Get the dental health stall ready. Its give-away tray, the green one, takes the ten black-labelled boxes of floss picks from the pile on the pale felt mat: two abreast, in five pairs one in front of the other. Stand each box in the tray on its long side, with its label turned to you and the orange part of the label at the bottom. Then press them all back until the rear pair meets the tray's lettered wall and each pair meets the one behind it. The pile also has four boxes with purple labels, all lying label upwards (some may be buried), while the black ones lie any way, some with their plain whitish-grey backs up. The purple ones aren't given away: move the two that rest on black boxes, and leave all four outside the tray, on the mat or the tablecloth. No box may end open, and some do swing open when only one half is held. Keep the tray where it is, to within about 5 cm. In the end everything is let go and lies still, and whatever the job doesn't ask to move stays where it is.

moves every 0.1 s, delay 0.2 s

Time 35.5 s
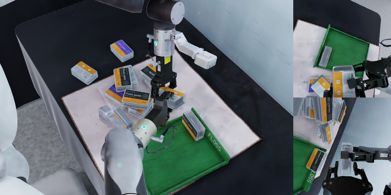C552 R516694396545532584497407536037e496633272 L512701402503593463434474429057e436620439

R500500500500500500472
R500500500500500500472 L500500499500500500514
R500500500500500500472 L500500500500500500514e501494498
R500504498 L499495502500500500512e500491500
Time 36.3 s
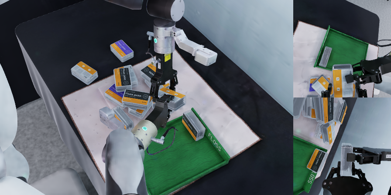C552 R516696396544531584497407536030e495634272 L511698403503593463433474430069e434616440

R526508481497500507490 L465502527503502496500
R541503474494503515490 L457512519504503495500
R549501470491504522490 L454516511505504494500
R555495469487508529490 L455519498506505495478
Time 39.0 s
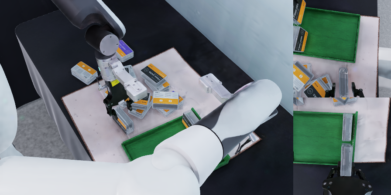C552 R549713373488597523588499548030e502627304 L480719400517597480422501438047e417619459

R499519500 L500508500500500500460
R499510499 L499503500500500500460
R500503500500500500514e500496505 L500501500500500500466
R500501501500500500509e500494505 L500501500500500500472e503495498
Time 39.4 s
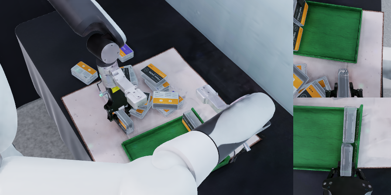C552 R548722373488597523588500548030e502632306 L480725400516597480422500438032e418622458

R501499499499500500507 L500495500500500500472e501492499
R502498500 L500490500500501500472
R501490500 L500476500
R500483501 L501466500499499499490
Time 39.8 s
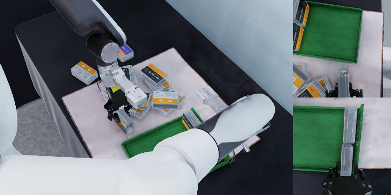C552 R548723373487597523588500548038e502630307 L480724400516597480422500438030e418620458

R498471502503503502500 L506465499494495496490
R494464503506506505500 L508469499490491493490
R487464505512511511500 L512473500481485491490
R480469507516515516500 L515475498474481489490
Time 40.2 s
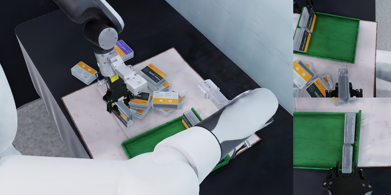C552 R546715373485596525589502546038e502628304 L481712400520595476424499434030e412617461

R472471507519519523515 L517476501467477489490
R466470509522521529515 L517473500461477490490
R465471508521520534510 L518473502458479492490
R464472507519517536500 L518474503456482493490
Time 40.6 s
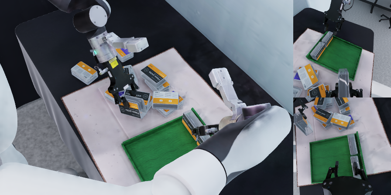C552 R536701378468579553594520527046e501628291 L489700398546573449444479420030e396624469

R463472509518514538500 L519474503455486495490e483538498
R463472508518511539500 L518476503455489497490e494541493
R467478506514507535500 L516479501460493497490
R471483505511503530500 L513484499466497498490
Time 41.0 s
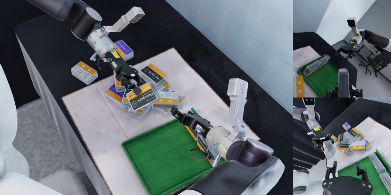C552 R521687383452536580576563518052e498636280 L497686398566525429457435437030e386637470

R480487504508501522500 L511488499476499498490
R486492503506500515500 L508493500484500499490
R492496502503500507500 L504496500492501499490
R496500501
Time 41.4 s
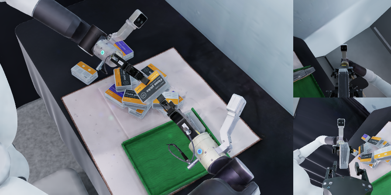C552 R511680385448506585550583525052e496642277 L501680398569493428456416467030e389648467

hold
hold
hold
hold
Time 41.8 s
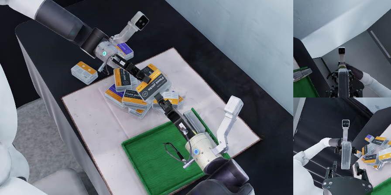C552 R509679385448500585544585527052e495644277 L503679398569487428456415473030e390650466

hold
R497500504
R495501508
R490501516
R486501524501500500500
R487500519501500500489
R491500512501500500489
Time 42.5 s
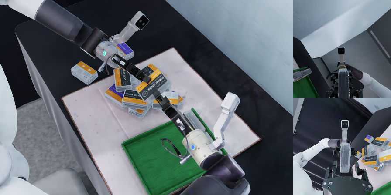C552 R508679388449501586545586526052e495644277 L503679398569487428455415473030e390650466

R496500505500500500460
R497500502500499500460
R499500500500500500470
R500500500500500500472e498505499
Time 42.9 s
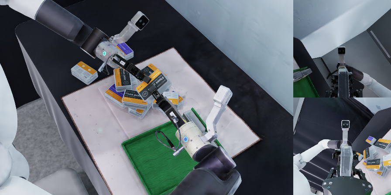C552 R504679394449500586545585527030e496645279 L503679398569487428455415473030e390650466

R500500500500500500472e498505499 L500499500499500500519
R500501500500500500472 L500500500500500500519
R502500497 L496501503500500500517
R505499495 L493502507500499500505
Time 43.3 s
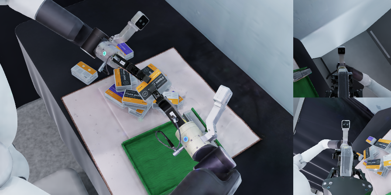C552 R504679394449500586544585527030e495646279 L503678398568486428455415473037e390650466

R510500491499500497490 L487506516503500500500
R513501489497500493490 L482509522507501500500
R514506493492499485490 L483514526517502499500
R512511498488498477490 L486516526525504497500
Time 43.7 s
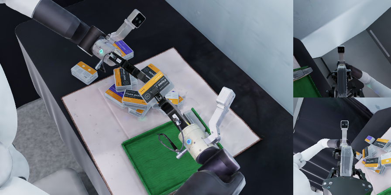C552 R506679391448502586547584526030e495645278 L499680402568488428454416471047e387648467

R513514501484495468490 L487520531535508495500
R514517501480492462490 L486524536542512494500
R516516502478487460490 L486524542544517492523
R515517503476483461490e511475528 L485524543544522492523e505479503
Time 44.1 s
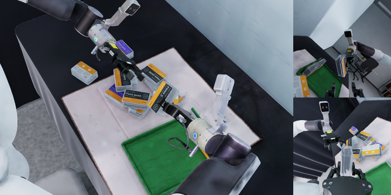C552 R511686390451533581570570514030e497639277 L492687410561511422448432449047e383641470

R516517505474479463490e512475542 L486525543541526493515e514483500
R514517506472477466490 L488523540538529494500
R513516506473477471490 L488522536533531496500
R513515505473477475490 L488520533528531497500
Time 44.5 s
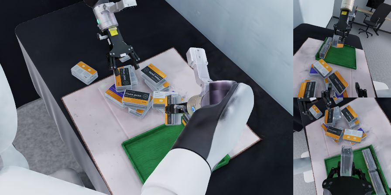C552 R519698389472585544596521520030e501627291 L483701429536561429420481443069e386631471

R511515503478482481490 L492521526521524499500
R507514504483486487490 L494522519515518501500
R505512501490492493490 L496518511508511501500
R502509502496496497490 L498513505503505500500
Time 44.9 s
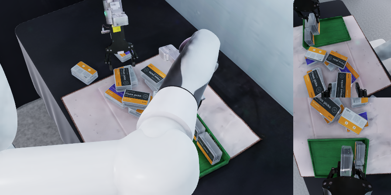C552 R524705390496600507590501543030e501618312 L478710441512584447403499476069e396626469

R502505500 L498508503
R501503499e498494506 L499504501e505492498
R501500500e498493505 Le504491499
R503498500 L500501503
